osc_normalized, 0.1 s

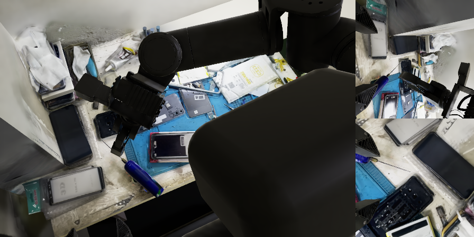R 356 122 65, 6 24 -97, 69 -71 -13, 74. L 163 236 170, 85 -14 -50, -17 -99 0, 85. Camera 64 102 862, 33 -14 -93, -39 -92 0

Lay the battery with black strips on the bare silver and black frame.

[0.173, -0.002, -0.014, 0.038, -0.082, 0.092, -0.41, 0.000, 0.000, 0.000, 0.000, 0.000, 0.000, -0.58]
